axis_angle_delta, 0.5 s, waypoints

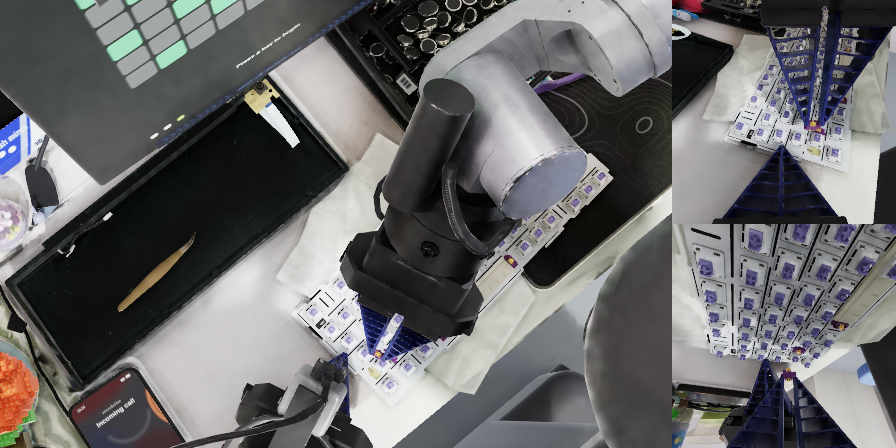R 185 22 46, -19 44 -88, -91 -41 -1, 12. L 199 58 15, 35 -75 -56, -91 -42 1, 0. Camera 165 91 861, 16 -13 -98, -62 -78 0

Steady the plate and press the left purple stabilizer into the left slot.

right position: -0.7 0.8 -0.4; rotation: -0.16 0.45 -0.88 12.9; gripper: 0.0
left position: 0.0 0.0 0.0; rotation: -0.19 0.86 0.47 0.2
